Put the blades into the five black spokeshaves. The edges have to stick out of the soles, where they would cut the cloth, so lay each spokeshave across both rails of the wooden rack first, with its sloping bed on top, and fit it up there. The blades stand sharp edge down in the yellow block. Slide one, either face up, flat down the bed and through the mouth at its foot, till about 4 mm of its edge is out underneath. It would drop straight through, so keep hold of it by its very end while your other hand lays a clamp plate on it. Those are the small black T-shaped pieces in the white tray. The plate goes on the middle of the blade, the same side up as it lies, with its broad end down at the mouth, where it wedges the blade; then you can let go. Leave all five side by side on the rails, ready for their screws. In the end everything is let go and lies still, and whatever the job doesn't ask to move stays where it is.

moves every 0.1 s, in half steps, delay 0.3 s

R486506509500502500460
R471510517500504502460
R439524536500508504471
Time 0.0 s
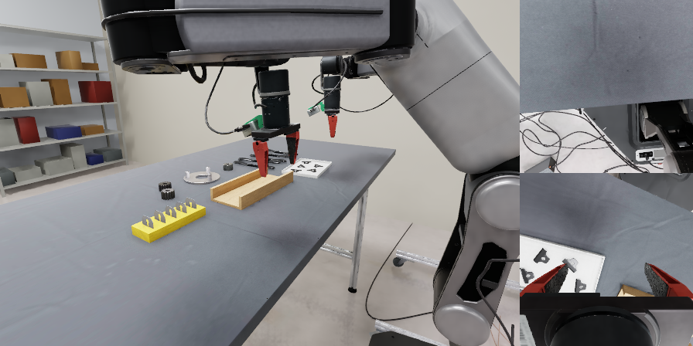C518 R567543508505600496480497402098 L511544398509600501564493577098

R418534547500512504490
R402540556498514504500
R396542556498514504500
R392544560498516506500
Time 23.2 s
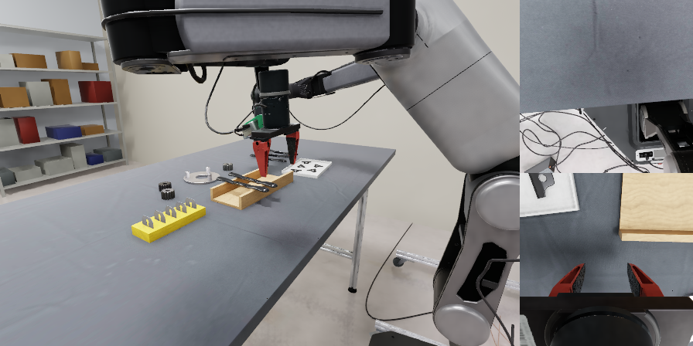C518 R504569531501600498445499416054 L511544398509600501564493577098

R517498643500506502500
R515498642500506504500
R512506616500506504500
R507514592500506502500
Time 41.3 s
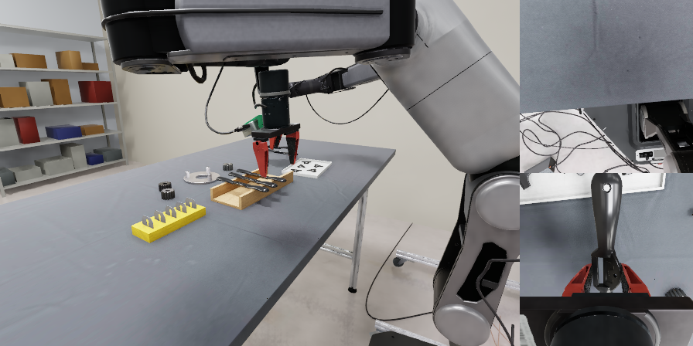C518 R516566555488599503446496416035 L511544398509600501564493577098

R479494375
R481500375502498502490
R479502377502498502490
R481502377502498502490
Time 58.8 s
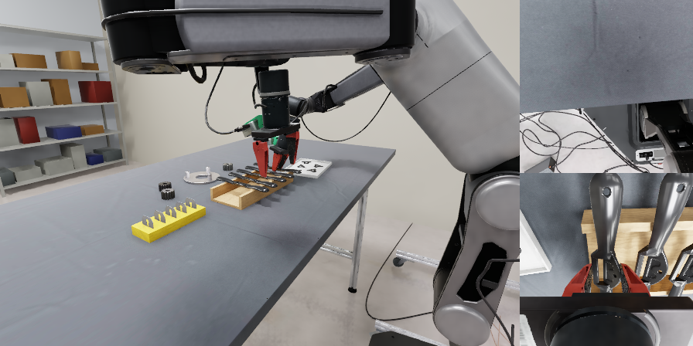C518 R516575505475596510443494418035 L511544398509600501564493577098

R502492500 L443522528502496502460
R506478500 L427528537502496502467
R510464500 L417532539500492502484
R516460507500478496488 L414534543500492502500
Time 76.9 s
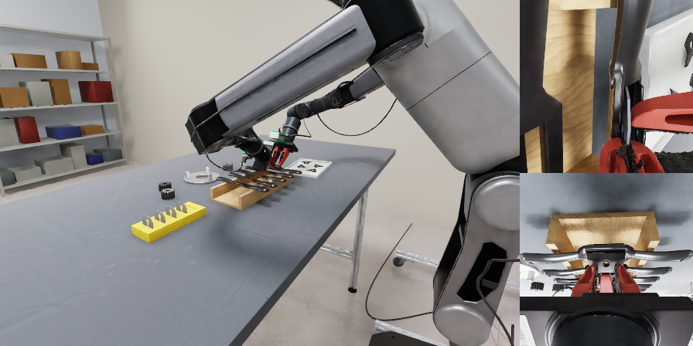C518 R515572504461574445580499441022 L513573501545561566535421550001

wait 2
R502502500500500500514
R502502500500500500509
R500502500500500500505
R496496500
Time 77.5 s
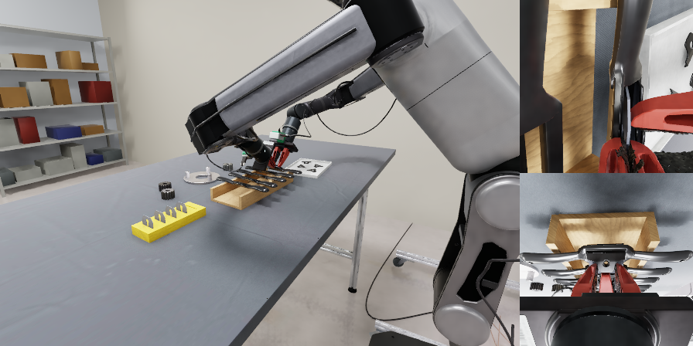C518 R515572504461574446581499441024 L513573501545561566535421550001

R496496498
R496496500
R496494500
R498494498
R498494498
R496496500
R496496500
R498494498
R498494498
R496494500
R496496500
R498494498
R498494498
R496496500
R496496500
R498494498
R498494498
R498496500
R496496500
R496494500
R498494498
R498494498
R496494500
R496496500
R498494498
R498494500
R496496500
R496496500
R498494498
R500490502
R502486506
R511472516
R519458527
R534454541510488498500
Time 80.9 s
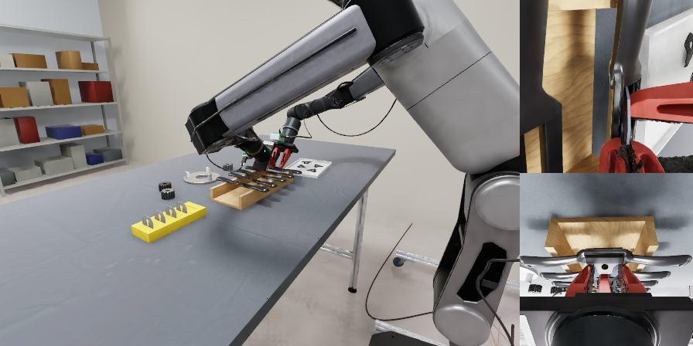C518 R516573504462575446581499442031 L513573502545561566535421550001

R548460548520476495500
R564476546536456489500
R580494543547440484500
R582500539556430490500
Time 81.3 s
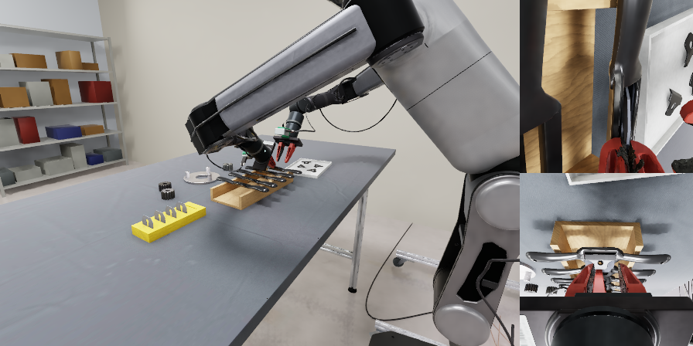C518 R522568510468579448585500448031 L513573502545561566535421549001

R581506533558426494500
R581508531558426502500
R581512531556426510500
R575524523544442508500
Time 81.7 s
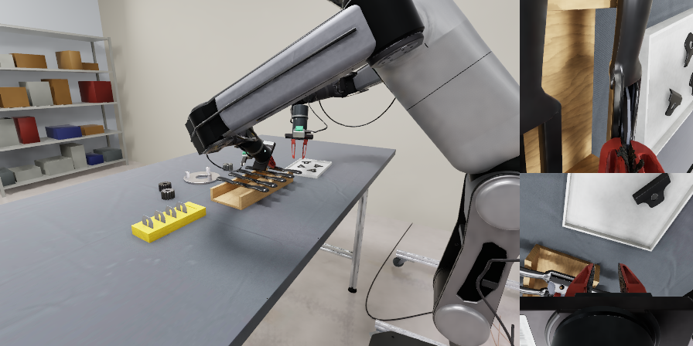C518 R540568521496596474600502491031 L513573502545561566535421549001

R563532520532456505500
R536532509516476503500
R520532501504492500500
R506520500
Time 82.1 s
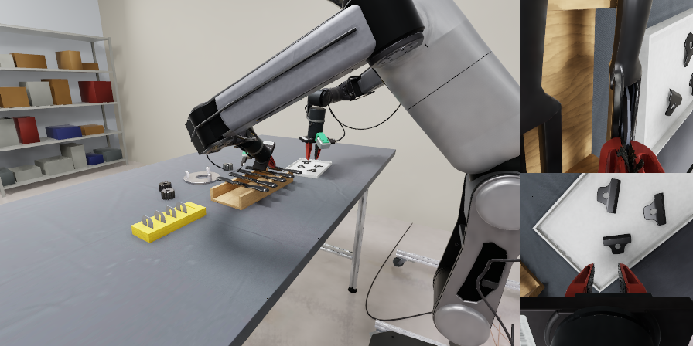C518 R553571528494599512592501540031 L513573502545561566535421549001

R502512500
R498504498
hold
hold
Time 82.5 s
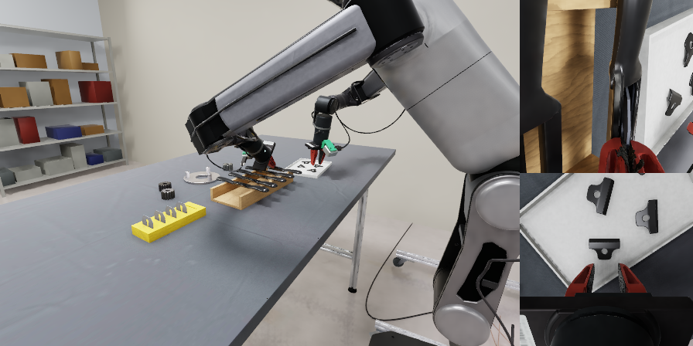C518 R557576529493598517588499547031 L513573502545561566535421549001

hold
R498506498 L500500500500500500514
R496512500 L500500500500500500508
R496526502 L500500498
R494534502 L498500498
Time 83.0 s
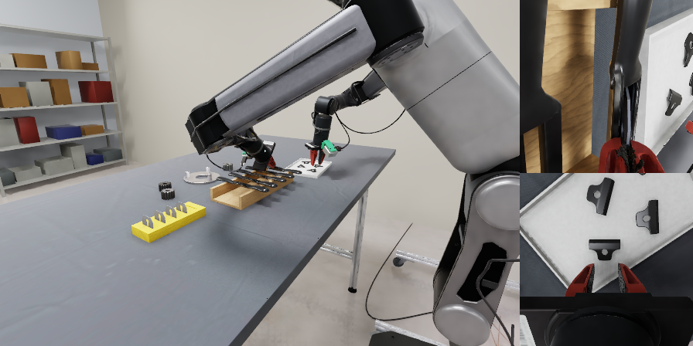C518 R557577530493598517589499547031 L513573502545561566535421549003

R496534500 L492492490
R496530500 L487482484
R496520498 L473470465496498502511
R498510498 L452462448494498504511
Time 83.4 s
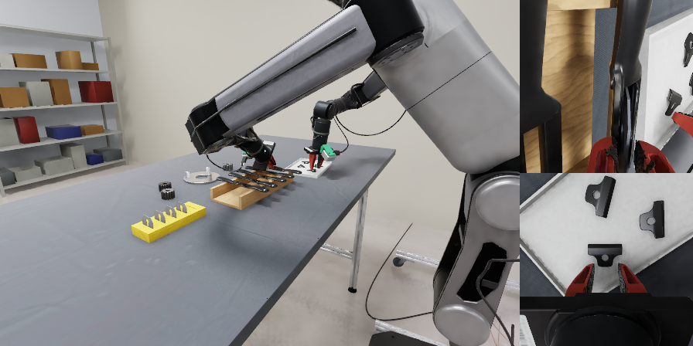C518 R556581530493598517589499546031 L513573502545561566535421549008

R498504498 L423470423486498513506
R498502498 L404482405479498517500
R498502498 L392488394473496521500
R498502498 L390492388471496523500
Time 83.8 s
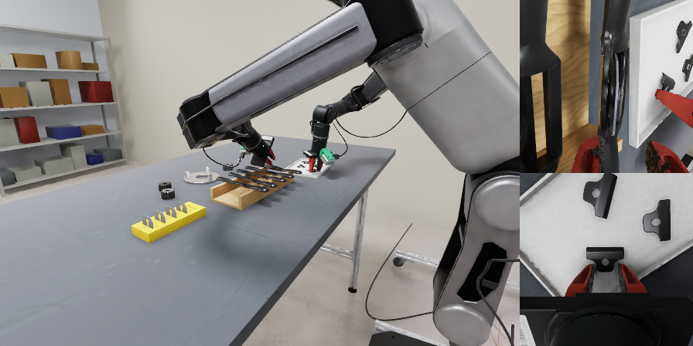C518 R556585531493598516589499546031 L510567495545563564537422551018

R498502498 L390494386471498521500
R498502498 L390494386471498521500
L392494388473496521500
L396494388473498521500
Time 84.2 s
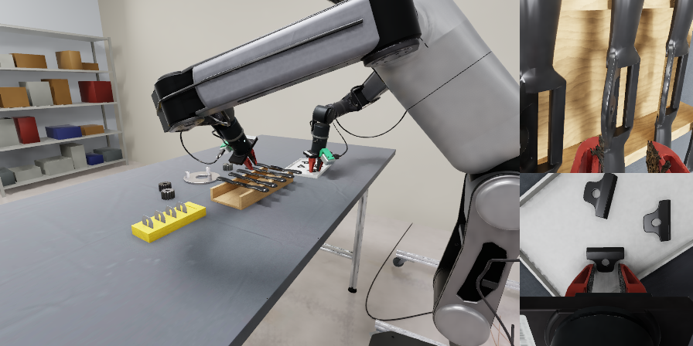C518 R556585531493598516589499546031 L492566474535579550546439564018

L396496386471498521500
L396496386471496521500
L396498388471496521500
L394498386471496521500
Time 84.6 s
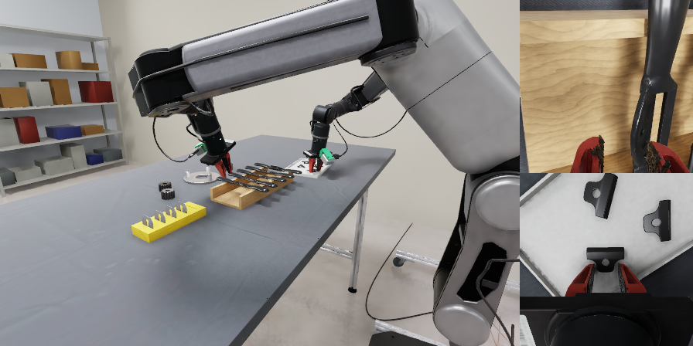C518 R556585531493598516589499546031 L473566452523592532555461574018

L410508405477496519500
L427518423481496515500
R498502498 L460526451488498508500
L483532475494498504500
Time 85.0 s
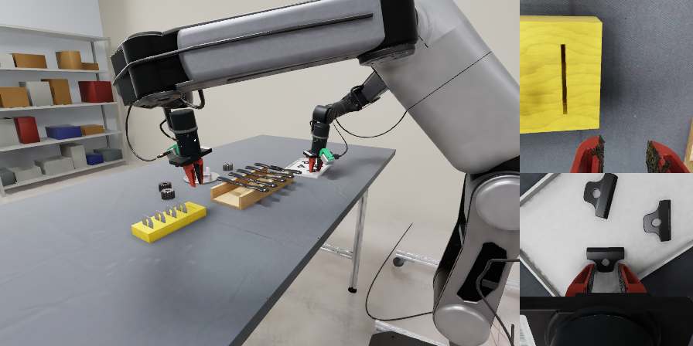C518 R556585531493598516589499546031 L454567432510599512558484580018

L497528486
L500518492
L498508494
L498506496
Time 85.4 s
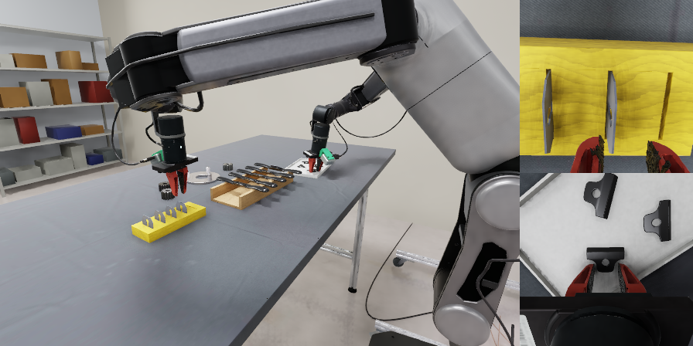C518 R556585531493598516589499546031 L447570424503600506558494581018

L498504496
L498504496
L498502496
L498502496
L498502496
L498502496
L498502496
L500502496
L500502498
hold
L500506498
L498508496
L498514496
L498518496
L500518496
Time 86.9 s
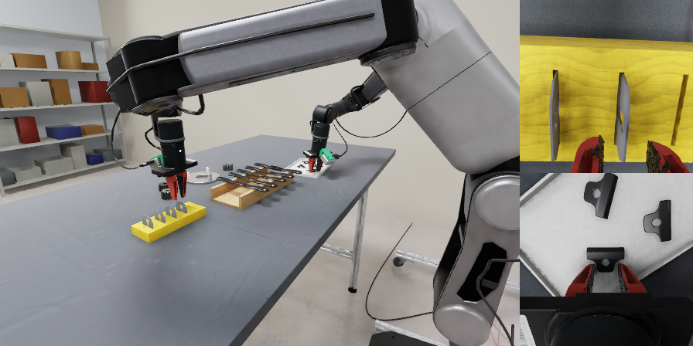C518 R556585531493598516589499546031 L446572423503600505558494581018

L502516498
L502512500
L502510502
L502506502
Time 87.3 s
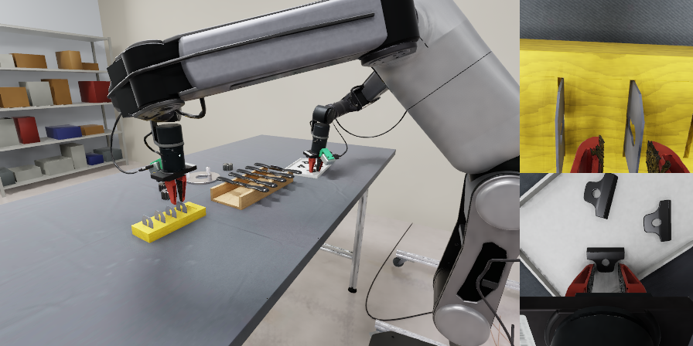C518 R556585531493598516589499546031 L446575422503600505558495581018

hold
hold
hold
hold
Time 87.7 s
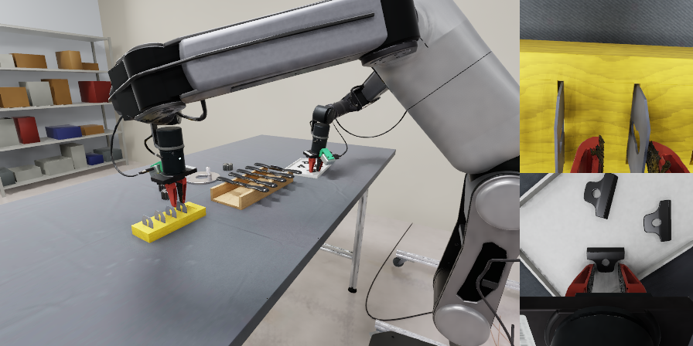C518 R556585531493598516589499546031 L446577422503600505558495582018

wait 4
R500502498498500500477 L500500500500500500481
R500502498498500500477 L500500500500500500481
R504502500500502498486 L500500500500500500494
R504502500500502498487
R504502500500500498487
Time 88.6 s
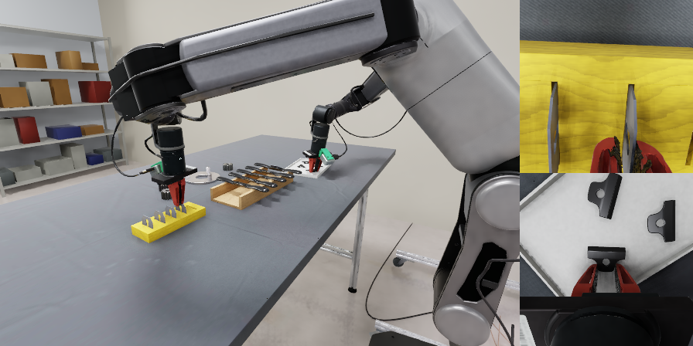C518 R555585531491598516588500547022 L446577422503600505558494581003

R504502500
R504502500
R504502500
R504494500 L498492498
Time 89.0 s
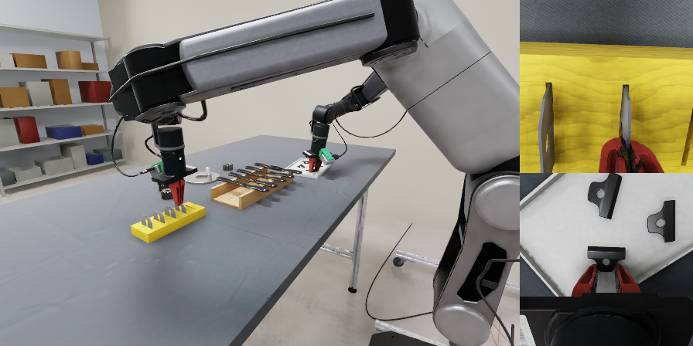C518 R555585531491598516588500547022 L446577423503600505558494581001

R504488500 L498486498
R504472502 L500470498
R500458500 L500458498
R496458504 L496458500
R498468504 L494466500
R500482502 L498480500
R500488502 L498488500
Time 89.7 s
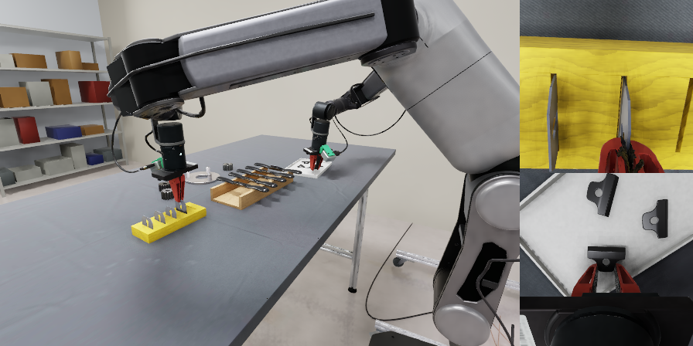C518 R556581530493599515588499547022 L446573422503600505559494581001

R500492500 L500492500
R500492500 L500494500
R500492500 L500494500
R500492500 L500494500
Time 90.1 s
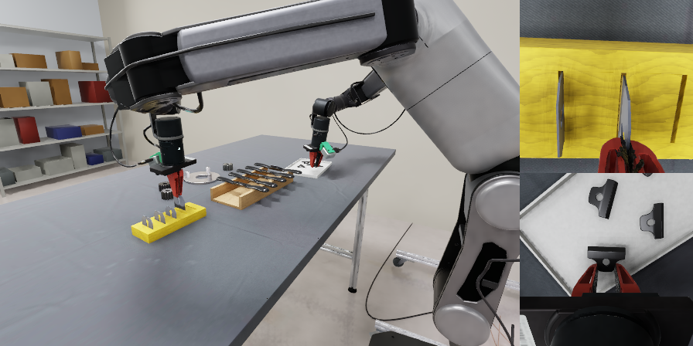C518 R556579530493599515588499547022 L446571422503600505559494581001

R500492500 L500494500
R500496502 L500494500
L500494500
L500496500
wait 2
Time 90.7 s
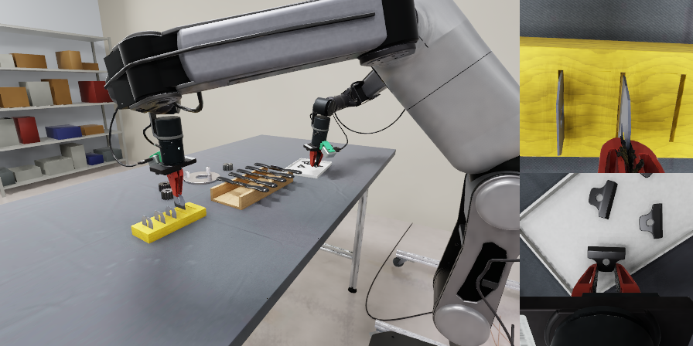C518 R556578530493599515588499547022 L446570422503600505558494581001

hold
R498492500 L502488500
R498486498 L502476500
R490474494494508500490 L513462518506502498499
R484466489488516500490 L525454535512502496499
R463454481478524501490 L550462564520504491499
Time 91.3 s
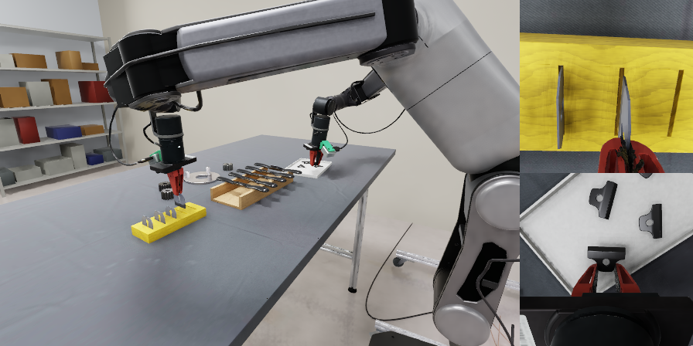C518 R555577530493599515588499547022 L446569422503600505558494581001

R451448472470532499490 L567474586528508487499
R433444468464540499490 L582484595529510485499
R429446463460544499490 L588486603529510485499
R425452463458548504490 L592490605529510483499
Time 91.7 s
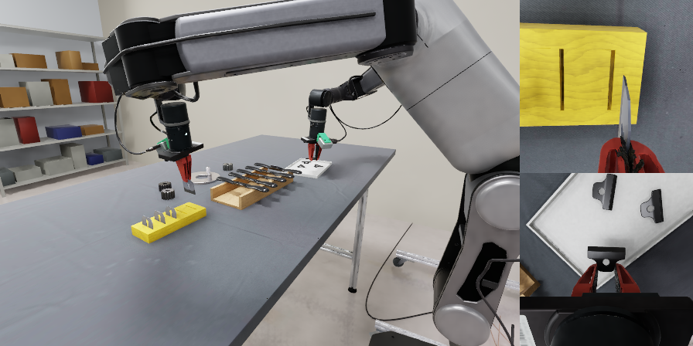C518 R553570527496600503594503533022 L453561430509599515558483580001

R424458461458548506490 L594494605529510483499
R424470461456548510490 L598502600529510481499
R424480459457550516490 L600508600529510481499
R426492459457552518490 L600512600529510481499
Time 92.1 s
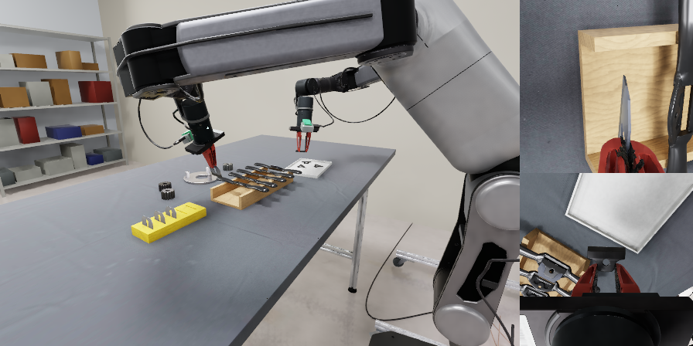C518 R539560518492597475600507498022 L468557450519592535559461571001

R432502456457550520490 L600514602529512481499
R443514462465542517490 L598518600527510481499
R453520466472534513490 L596520599527510481499
R467524471482522509490 L581530579521510485499
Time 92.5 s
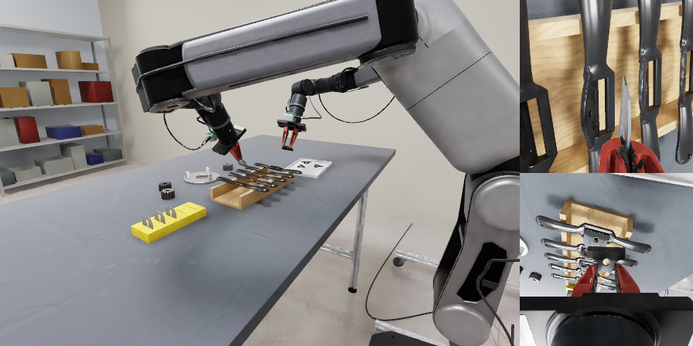C518 R525555510471584455592512464022 L484557467531581550557442558001

R477526473490510506490 L564538560516506487499
R485522481494504502490 L539542531508504490499
R491518486 L522542511502502494499
R494512492 L510530504
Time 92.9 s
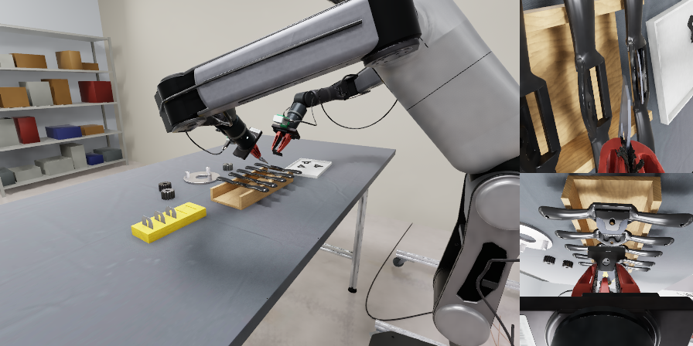C518 R515557504450570449578511438022 L499560486542566562553426543001

R496510494 L506518502
R496506496 L506508504
R496504498 L504504504
R498504498 L504504504
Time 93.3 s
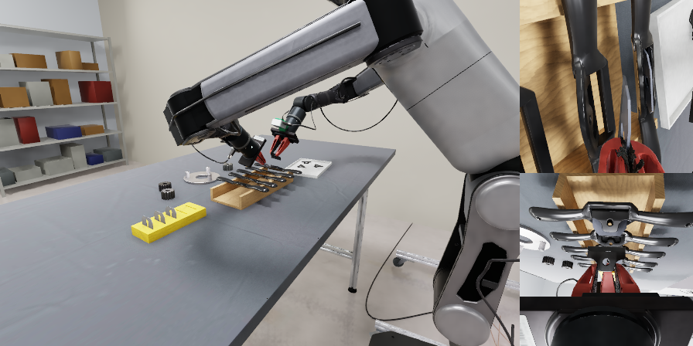C518 R513560501449569449577510437022 L503566489546563563550423540001

R498504500 L504504504
R498504500 L504504504
R498504498 L504504504
R498504498 L504502502
R498504500
R498504498
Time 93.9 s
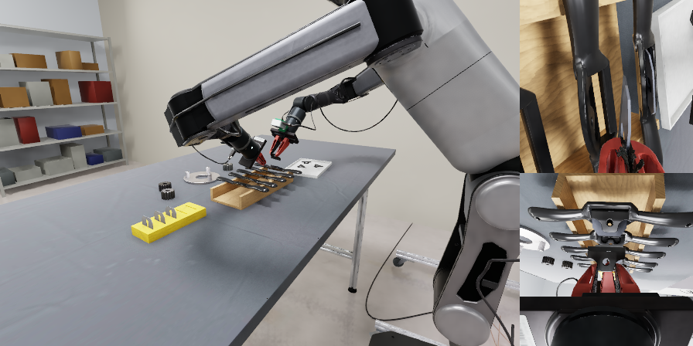C518 R513560501448569448577510437022 L503567489546562563549423540001

R498504498
R498504498
R498504498
R498504498
R498504500
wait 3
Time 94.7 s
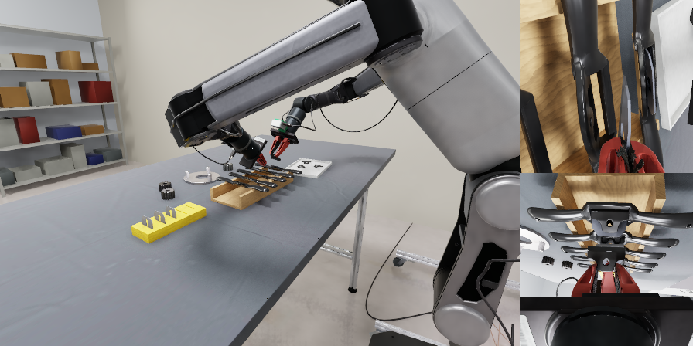C518 R513560501448568448577510437022 L504567489546562563550423540001

hold
R498500498 L500504500
R496500496 L500506500
R494500492502498500490 L498512502502498500499
R492500490 L496514502
R492500488504500502490 L500516498500498500499
R492500488 L504512496
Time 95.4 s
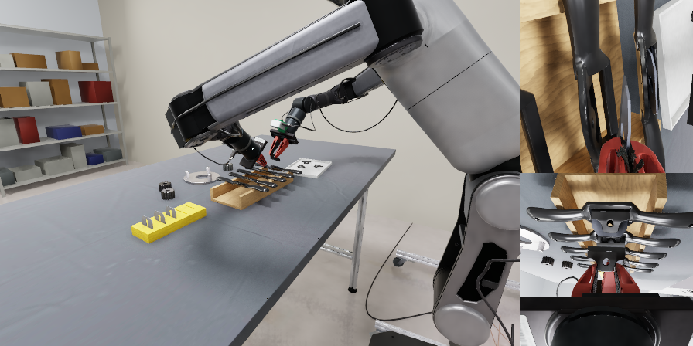C518 R512561500448568448577510437022 L504568490546562564550423539001

R493500486 L508508496498496498499
R493500484502496500490 L506504494496494496499
R495506486 L506504494494492490499
R496508488 L504506494489488486499
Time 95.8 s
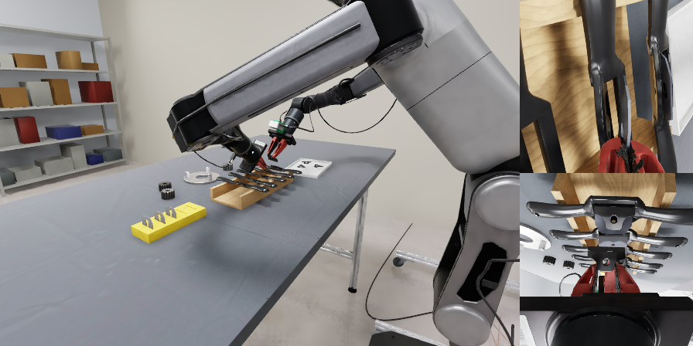C518 R510561499447569450576512436022 L504570490545562565550423539001

R496514490 L502508496489486486499
R494516492 L500508500492488488499
R496516492 L502508502496494492499
R496514492 L502508504
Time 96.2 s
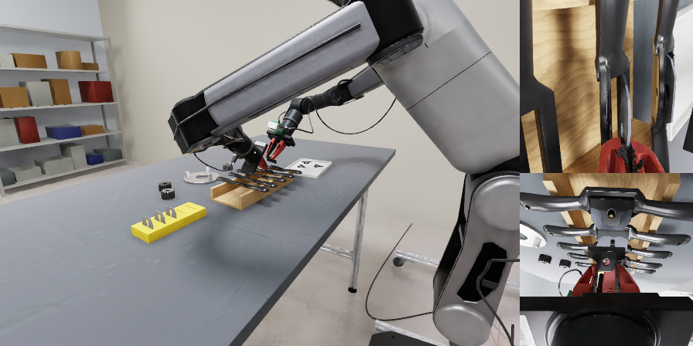C518 R509562496448569449577512438022 L505571490544562565541422547001

R496514492 L502506504
R494514492 L502504504
R496510494
R498506496
